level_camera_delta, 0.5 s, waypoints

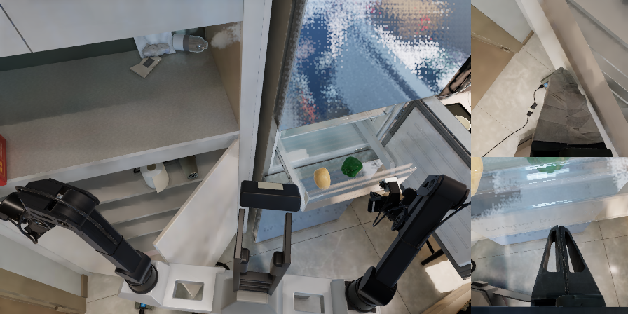R 509 948 476, -9 59 80, 99 0 11, 0. L -567 848 337, -46 82 34, 61 0 80, 0. Camera 1098, 1 83 56, 100 -1 0

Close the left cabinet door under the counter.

R500500500500500500500 L507498565508518508500
